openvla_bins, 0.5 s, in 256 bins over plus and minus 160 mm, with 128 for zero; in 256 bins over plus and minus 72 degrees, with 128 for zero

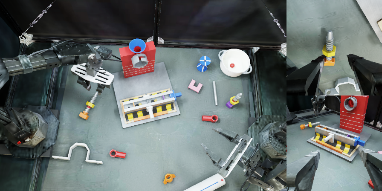R 218 139 782, -77 -57 28, 64 -73 24, 60. L -189 -18 920, -7 48 87, 93 36 -12, 36. Camera 943, 0 -36 -93

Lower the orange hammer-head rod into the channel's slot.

128 128 128 128 128 128 255 118 125 134 126 131 133 156
